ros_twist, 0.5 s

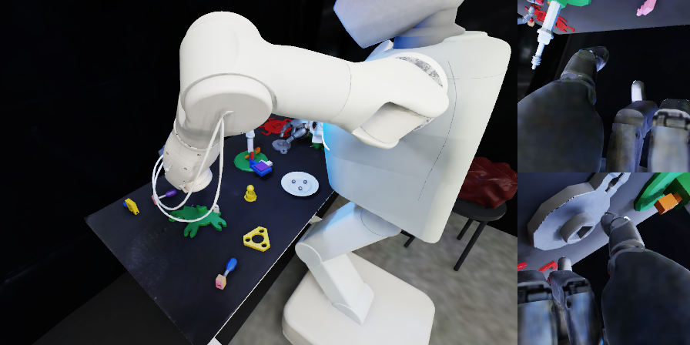R 471 -196 33, 43 44 -79, -71 70 0, 57, tips -53 -61 203, -52 -130 203, -26 -75 100, -5 -78 93, 13 -85 83. L 503 297 182, 34 -55 -76, 94 24 25, 43, tips -47 70 198, -46 122 199, -25 77 99, -4 79 94, 15 84 84. Camera -80 660 622, 51 -60 -62, -77 -64 0

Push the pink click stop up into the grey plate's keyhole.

right_twist: {linear: {x: 0.003, y: 0.003, z: -0.012}, angular: {x: 0.00, y: 0.00, z: 0.00}}
right_gripper: {position: 0.059}
right_thumb: {thumb_x: 0.000, thumb_y: 0.000, thumb_z: 0.000}
right_index: {index_x: 0.000, index_y: 0.000, index_z: 0.000}
right_middle: {middle_x: 0.000, middle_y: 0.000, middle_z: 0.000}
right_ring: {ring_x: 0.000, ring_y: 0.000, ring_z: 0.000}
right_little: {little_x: 0.000, little_y: 0.000, little_z: 0.000}
left_twist: {linear: {x: 0.000, y: 0.000, z: 0.000}, angular: {x: 0.00, y: 0.00, z: 0.00}}
left_gripper: {position: 0.046}
left_thumb: {thumb_x: 0.000, thumb_y: 0.000, thumb_z: 0.000}
left_index: {index_x: 0.000, index_y: 0.000, index_z: 0.000}
left_middle: {middle_x: 0.000, middle_y: 0.000, middle_z: 0.000}
left_ring: {ring_x: 0.000, ring_y: 0.000, ring_z: 0.000}
left_little: {little_x: 0.000, little_y: 0.000, little_z: 0.000}
